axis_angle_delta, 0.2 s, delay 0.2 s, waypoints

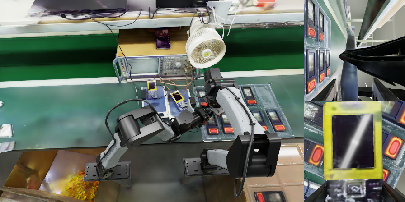R 235 -295 145, 16 -39 -91, -91 -42 2, 54. L 225 -271 144, 45 -89 0, 0 0 100, 39. Camera -129 16 842, 51 -1 -86, -4 -100 -2

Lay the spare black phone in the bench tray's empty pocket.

right position: 1.5 -3.3 -0.2; rotation: 0.81 0.39 0.43 0.5; gripper: 4.3
left position: -1.2 3.3 -0.4; rotation: 0.84 0.42 -0.34 0.6; gripper: 4.0
